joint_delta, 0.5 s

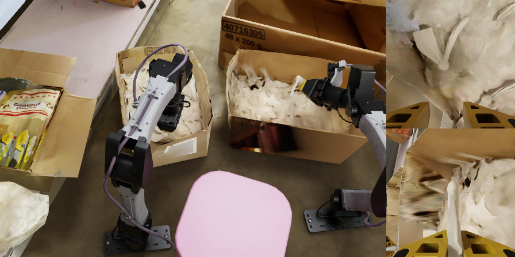R joints -7 68 51 -19 -41 38, 345 -237 233, 68 58 -44, 0 -60 -80, 6. L joints -26 100 99 -88 -5 -97, 292 182 194, 5 8 -100, 95 -32 3, 25. Camera -310 177 1145, 51 -6 -86, -11 -99 0

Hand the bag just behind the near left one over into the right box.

R487531473507499442494 L509525472506514419501
